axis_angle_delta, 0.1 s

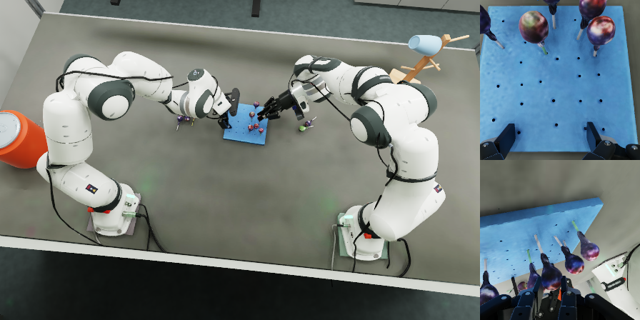R 425 -61 88, -36 77 -53, -91 -15 40, 24. L 430 75 18, -1 -37 -93, -100 4 0, 85. Camera -200 -5 1206, 34 2 -94, 9 -100 2

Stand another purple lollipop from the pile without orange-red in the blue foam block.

right position: -0.1 0.0 -0.9; rotation: 0.63 -0.78 0.00 0.1; gripper: 0.0
left position: 0.0 0.0 -0.8; rotation: 0.33 -0.06 -0.94 0.3; gripper: 8.5
